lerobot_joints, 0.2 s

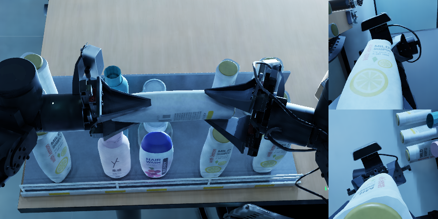R joints 8 76 64 3 -62 93, 337 -97 340, 32 94 -11, -24 -3 -97, 46. L joints -22 92 72 16 65 -74, 332 8 338, 7 -100 -1, -19 -2 98, 51. Camera 5 1 872, 52 -4 -85, -1 -100 4
{"right_j1.pos": 7.7, "right_j2.pos": 76.4, "right_j3.pos": 64.4, "right_j4.pos": 2.7, "right_j5.pos": -62.3, "right_j6.pos": 92.7, "right_grip.pos": 54, "left_j1.pos": -22.3, "left_j2.pos": 91.6, "left_j3.pos": 72.0, "left_j4.pos": 16.2, "left_j5.pos": 64.6, "left_j6.pos": -74.4, "left_grip.pos": 60}

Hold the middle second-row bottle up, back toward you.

{"right_j1.pos": 7.7, "right_j2.pos": 76.4, "right_j3.pos": 64.4, "right_j4.pos": 2.7, "right_j5.pos": -62.4, "right_j6.pos": 92.7, "right_grip.pos": 0, "left_j1.pos": -22.4, "left_j2.pos": 91.4, "left_j3.pos": 71.7, "left_j4.pos": 16.5, "left_j5.pos": 64.1, "left_j6.pos": -74.2, "left_grip.pos": 12}
